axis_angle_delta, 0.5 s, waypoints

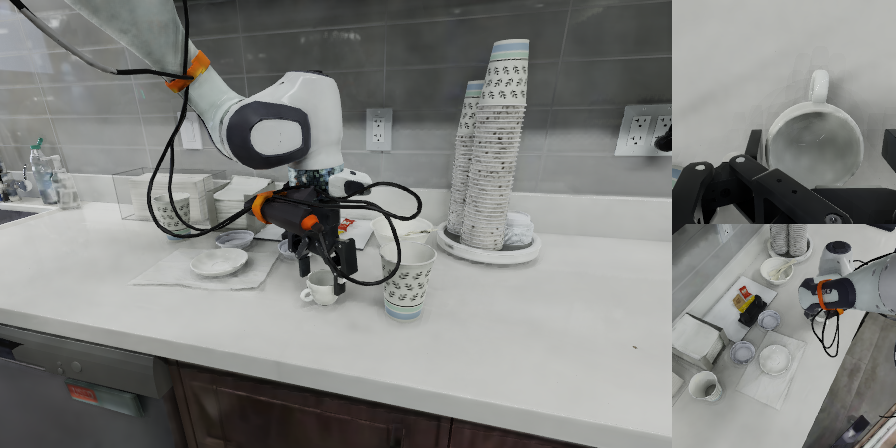R 537 -217 32, 1 0 -100, 13 99 0, 88. Camera 141 -562 343, 74 58 -35, 61 -79 -2

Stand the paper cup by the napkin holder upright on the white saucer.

position: -0.5 0.6 5.7; rotation: 0.18 -0.40 0.90 6.1; gripper: 8.7
